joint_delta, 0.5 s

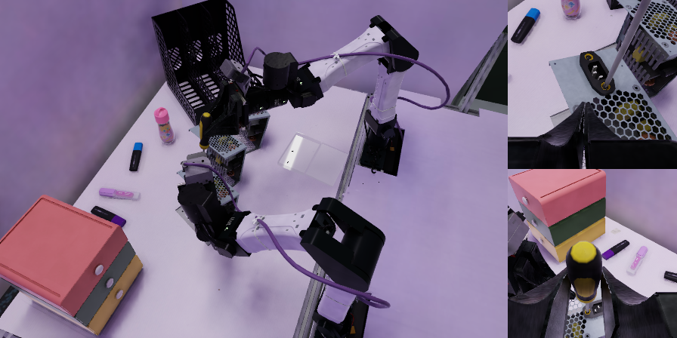R joints 42 97 74 26 -4 4, 398 70 306, 70 71 4, 72 -70 -6, 26. L joints -8 91 48 27 44 11, 409 138 169, 60 -78 -20, -79 -61 0, 0. Camera 84 595 942, 21 -57 -80, -94 -35 0

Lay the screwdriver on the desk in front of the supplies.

R590528528428805543474 L500500500500500500501
